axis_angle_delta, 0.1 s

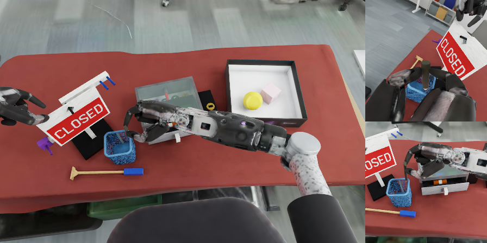R 386 97 211, -11 90 -42, 90 27 35, 13, tips 19 19 140, 20 58 143, 4 36 88, -12 31 84, -31 31 83. L 438 285 266, 14 -64 -75, 92 37 -14, 29, tips 14 18 140, 13 70 146, 15 37 84, 30 31 80, 47 27 75. Camera 98 -6 766, 46 -7 -89, -16 -99 -1

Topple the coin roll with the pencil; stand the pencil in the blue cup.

right position: 1.2 1.4 0.3; rotation: 0.26 0.81 -0.53 16.0; gripper: 0.0; thumb: 0.0 0.0 0.0
left position: 0.0 0.0 0.0; gripper: 3.5; thumb: 0.0 0.0 0.0; index: 0.0 0.0 0.0
